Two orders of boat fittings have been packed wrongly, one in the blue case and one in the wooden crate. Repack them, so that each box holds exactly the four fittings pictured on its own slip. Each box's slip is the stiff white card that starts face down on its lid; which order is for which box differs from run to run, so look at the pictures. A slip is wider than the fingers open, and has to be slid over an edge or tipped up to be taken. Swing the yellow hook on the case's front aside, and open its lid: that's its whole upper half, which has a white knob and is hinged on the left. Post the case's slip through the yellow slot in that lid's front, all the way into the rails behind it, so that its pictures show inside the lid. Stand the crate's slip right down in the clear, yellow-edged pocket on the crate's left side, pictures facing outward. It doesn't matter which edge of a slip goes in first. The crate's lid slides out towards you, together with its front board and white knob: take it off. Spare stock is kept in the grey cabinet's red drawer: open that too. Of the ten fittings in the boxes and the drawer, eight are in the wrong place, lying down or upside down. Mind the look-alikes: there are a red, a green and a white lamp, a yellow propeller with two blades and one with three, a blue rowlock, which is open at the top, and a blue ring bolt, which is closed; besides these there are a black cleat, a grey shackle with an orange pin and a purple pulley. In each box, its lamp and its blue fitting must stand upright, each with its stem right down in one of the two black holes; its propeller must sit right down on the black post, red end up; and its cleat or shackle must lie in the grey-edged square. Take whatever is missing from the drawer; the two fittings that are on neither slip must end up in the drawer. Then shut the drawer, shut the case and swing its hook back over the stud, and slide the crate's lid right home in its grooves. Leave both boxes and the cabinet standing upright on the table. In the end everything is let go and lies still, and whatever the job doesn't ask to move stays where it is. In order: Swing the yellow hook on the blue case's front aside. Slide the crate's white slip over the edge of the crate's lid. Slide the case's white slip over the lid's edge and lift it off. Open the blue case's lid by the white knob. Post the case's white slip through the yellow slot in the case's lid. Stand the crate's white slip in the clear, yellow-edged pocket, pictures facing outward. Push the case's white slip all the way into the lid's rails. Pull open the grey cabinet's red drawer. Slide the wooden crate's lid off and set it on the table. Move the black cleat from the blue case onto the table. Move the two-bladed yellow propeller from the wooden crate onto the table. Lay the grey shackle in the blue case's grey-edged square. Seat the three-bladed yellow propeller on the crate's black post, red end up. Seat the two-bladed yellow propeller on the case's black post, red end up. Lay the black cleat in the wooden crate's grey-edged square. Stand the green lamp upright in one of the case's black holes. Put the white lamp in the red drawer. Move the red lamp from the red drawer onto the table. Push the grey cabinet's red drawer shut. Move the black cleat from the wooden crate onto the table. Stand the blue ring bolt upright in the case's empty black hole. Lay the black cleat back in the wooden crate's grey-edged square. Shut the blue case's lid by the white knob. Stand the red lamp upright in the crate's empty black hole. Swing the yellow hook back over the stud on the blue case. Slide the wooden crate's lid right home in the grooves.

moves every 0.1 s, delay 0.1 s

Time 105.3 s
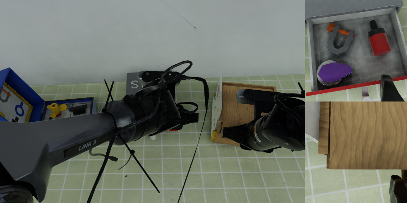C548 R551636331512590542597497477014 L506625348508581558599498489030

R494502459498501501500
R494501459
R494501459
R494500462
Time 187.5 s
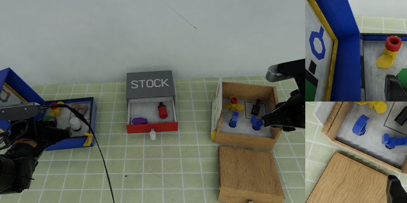C548 R561616331494589546598497519020 L432629350494547588600497509022

L501506498
L501506499
L501507499
L501507499
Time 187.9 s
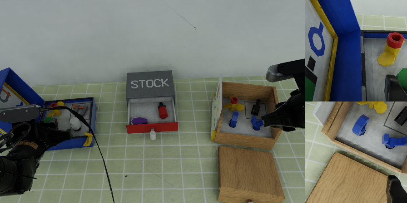C548 R561616330494589546598497519020 L431631350494547588600496509022

L501510500
L501511501
L501508501
L501504501
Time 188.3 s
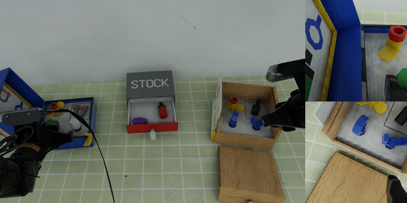C548 R561616330494589546598497519020 L432633351494547588600496509022

L501502501
L501502501
L501502501
hold
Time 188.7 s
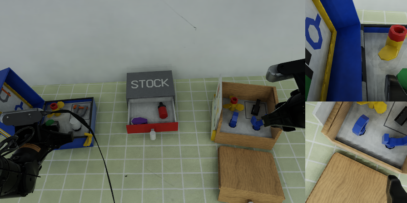C548 R561616330494589546598497519020 L432634351494547588600497509021

hold
hold
hold
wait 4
L500501499499500501514
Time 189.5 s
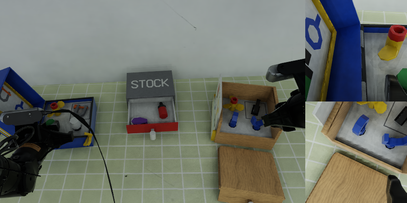C548 R561616331494589546598497519020 L432634351494547588600497508021

L500501499499500501511
L501497490500500500506
L501489483
L501486477
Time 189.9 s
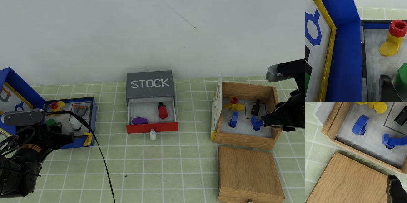C548 R561616331494589546598497519020 L432635350494548587600497508032

L501484475
L501487484
L500490492
L510484497502506504500
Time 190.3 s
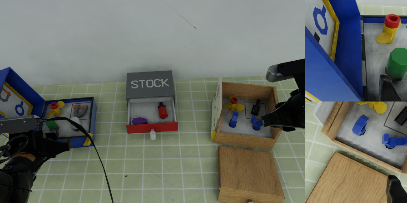C548 R561616331494589546598497519020 L432632344494549587600497508032

L520475498503512508500
L530475503499519516500
L535480509495524522500
L535487514492527527500
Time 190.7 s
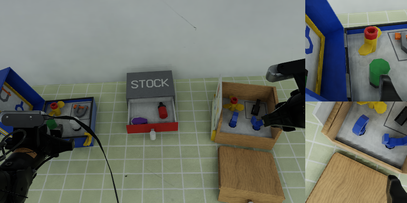C548 R561616331494589546598497519020 L438627344501549587600507495032

L533490516490528530500
L529494514489528532500
L526495512488528533500
L522496510488527532500
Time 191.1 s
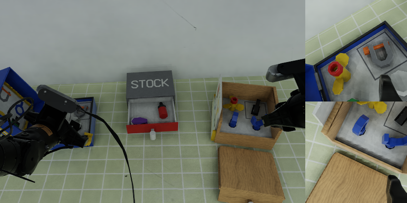C548 R561616331494589546598497519020 L449626350509562578585535462032

L519498507488527531500
L515500504487527531500
L513500502486527532500
L510499500485527533500
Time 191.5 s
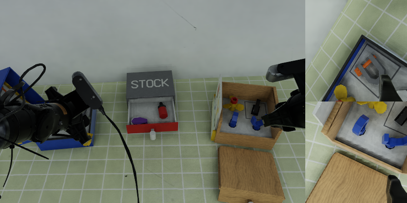C548 R561616331494589546598497519020 L455627352507576564552552433032

L507499498485527533500
L503498495484528533500
L500498493483527532500
L497498492482527532500
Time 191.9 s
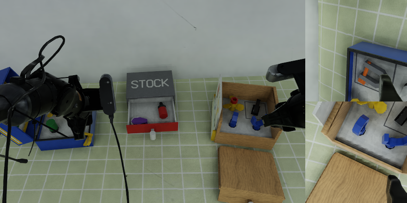C548 R561616331494589546598497519020 L456628352494587549508549413032

L494498490482526532500
L491500489481526533500
L488501488481525533500
L486503489483522530500
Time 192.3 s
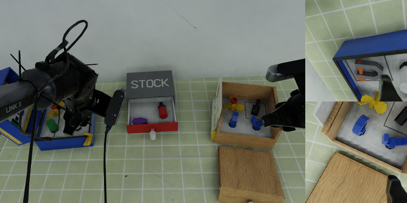C548 R561616331494589546598497519020 L454629349475590535467526409032

L486504490485519526500
L490501494491512516500
L496498497495506508500
L500496498499502503500
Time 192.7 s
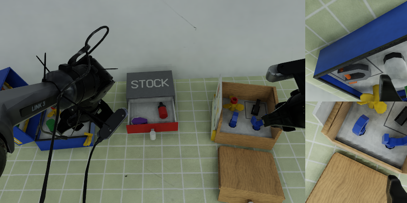C548 R561616331494589546598497519020 L449631346458587527447501415032

L501496499
L501497498
L501497498
L501497498
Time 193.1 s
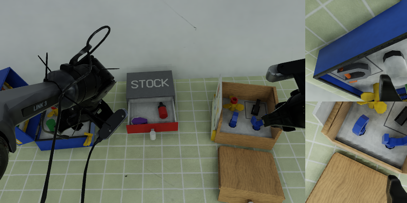C548 R561616331494589546598497519020 L449631347457586527446500416032

L501497498
L500498499
L500498499
hold
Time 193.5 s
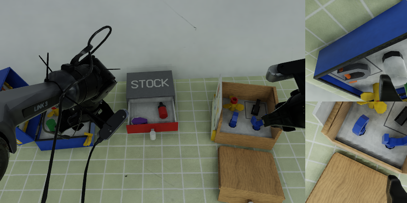C548 R561616331494589546598497519020 L450631346457586527446499416032

hold
hold
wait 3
L496508503500502500500
L493515506500503500500
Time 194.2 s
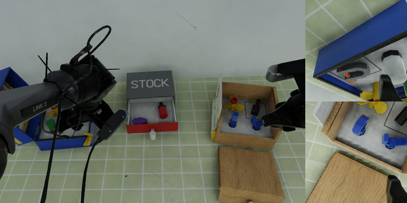C548 R561616331494589546598497519020 L449631346457586527446499416032

L491521509501504500500
L490525512501504500500
L492520509501503500500
L495512506
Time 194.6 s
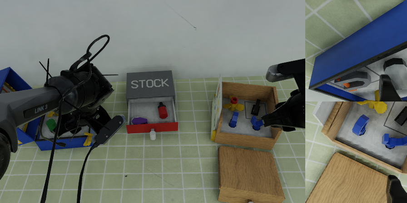C548 R561616331494589546598497519020 L447635347457585529443498418032

L498506504
L498504503
L498504503
L498505502
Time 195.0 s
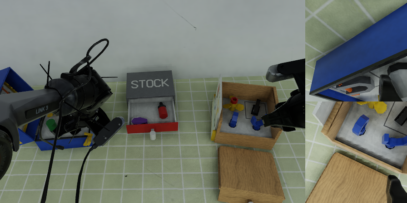C548 R561616331494589546598497519020 L447637348457585530441499419032

L498504502500499500495
L499503501500500500495
L500501501500500500492
L500500501500500500492
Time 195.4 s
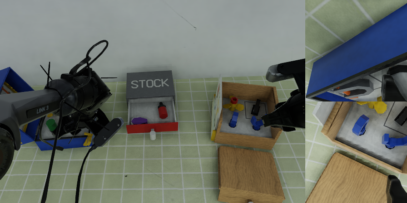C548 R561616331494589546598497519020 L446638348457585529441498419026

L500500500500500500492
L500500500500500500492
L500500501500500500495
L500500500500500500495
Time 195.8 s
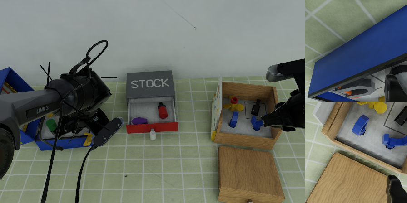C548 R561616331494589546598497519020 L446638348457585530441499419022

L500487500500500500506
L500473500
L500463500
L499457499
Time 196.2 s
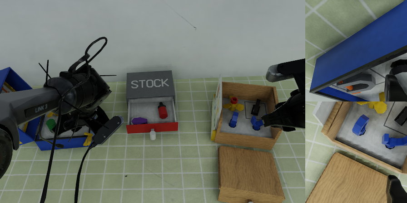C548 R561616331494589546598497519020 L446635349457585530441499419022

L500469499
L500483497
L500492496
L501495497
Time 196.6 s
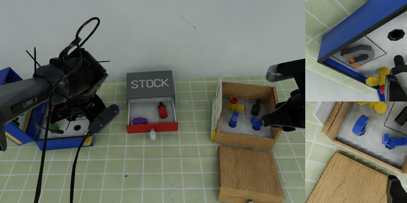C548 R561616331494589546598497519020 L446627349457585531441499419022

L501494497
L501494497
L501495498
L501497499
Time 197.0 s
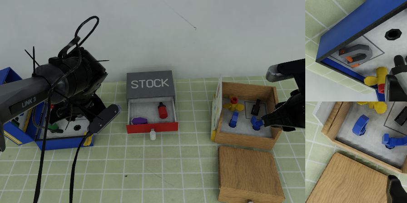C548 R561616331494589546598497519020 L446626349457585530441499419022

hold
hold
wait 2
L515493494504495493500
L531486486507489486500
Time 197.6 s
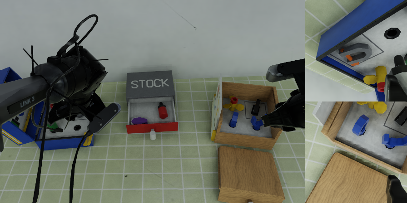C548 R561616331494589546598497519020 L446625349457585530442500419022

L548482477511482476500
L558482471512478470500
L557487471512475466500
L554491474512474464500
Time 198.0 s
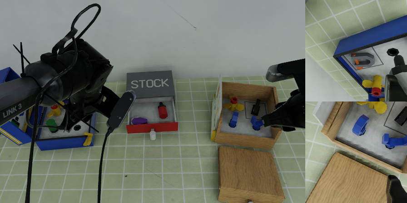C548 R561616331494589546598497519020 L461618342473590534461522410022

L546499481512474463500
L541505486512474462500
L535512492512474462500
L531516496512474461500
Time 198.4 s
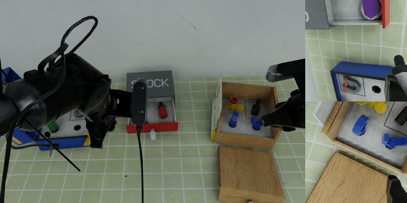C548 R561616331494589546598497519020 L475617335497591542501542409022

L526522498511476460500
L523524498510479459500
L519522497508484463500
L514517497506487468500
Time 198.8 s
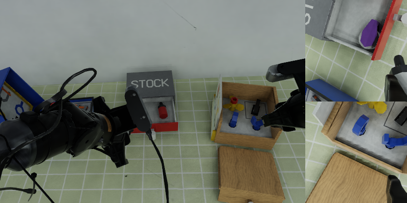C548 R561616331494589546598497519020 L482624334517583552537544418022

L514515493505489469500
L515518488503491467500
L522520479501494465500
L527520473499497464500
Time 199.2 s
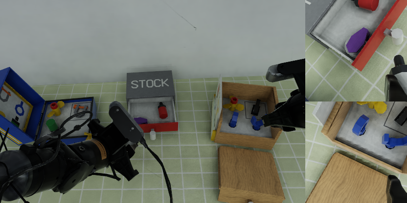C548 R561616331494589546598497519020 L487630330539569561563528428022

L539518470498499467500
L549517468497500470500
L547517475498502479500
L538519483499501487500
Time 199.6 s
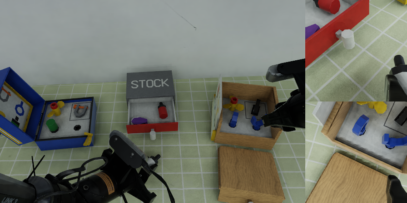C548 R561616331494589546598497519020 L499637320558555560569504428022

L522521491500500493500
L511520497500500496500
L505511501501500497500
L503503501502500497500
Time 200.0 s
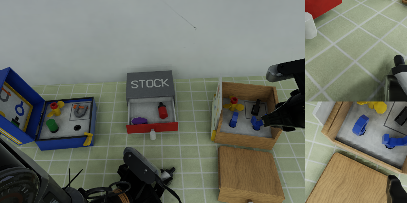C548 R561616331494589546598497519020 L506644317562552558569498428022

L503499501502500497500
L502499500
hold
hold
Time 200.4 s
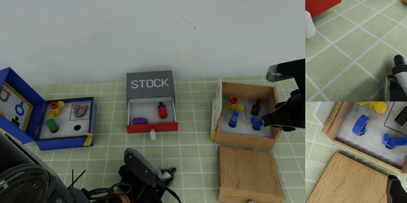C548 R561616331494589546598497519020 L506644317563551559569498428022

hold
hold
hold
hold
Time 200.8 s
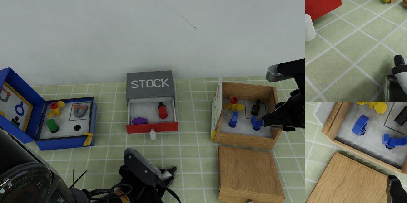C548 R561616331494589546598497519020 L506644318564549559569498428022

L500501499
L499501499499500501514
L499501499499500501510
L493497493500500501505
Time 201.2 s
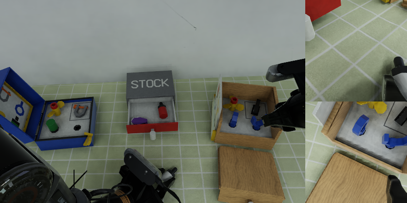C548 R561616331494589546598497519020 L506644317564549559569498428027

L487492487
L484488485
L485485487
L490489493
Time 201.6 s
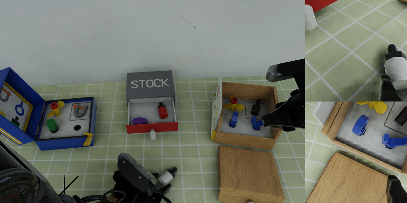C548 R561616331494589546598497519020 L503643313563551559569497428032

L495493497
L495498493497502505500
L492501486493505512500
L477506490487497517500
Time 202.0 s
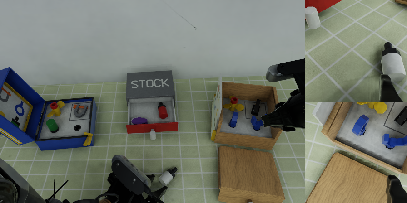C548 R561616331494589546598497519020 L501640311562552558569498428032

L464509497483488519500
L463506505479479515500
L467502510476474511500
L490496507474480506500
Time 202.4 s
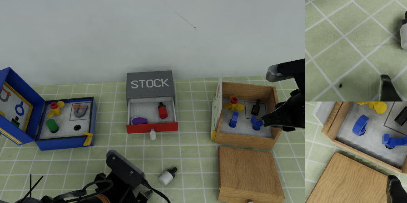C548 R561616331494589546598497519020 L492643310544573553578499437032

L511492503473488503500
L530488503477504507500
L540487505482516511500
L535492505489523515500
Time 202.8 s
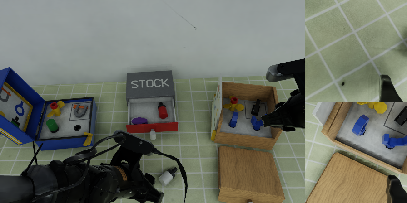C548 R561616331494589546598497519020 L496640314534587537584490447032

L525497505495524517500
L510500503498517513500
L502501501500510508500
L498501500500504504500
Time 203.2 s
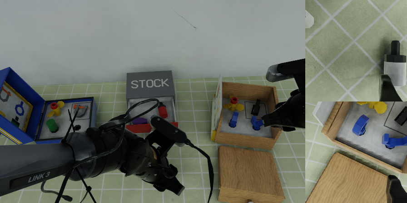C548 R561616331494589546598497519020 L505639316528593524572496431032

L498500500500502502500
hold
hold
hold
hold
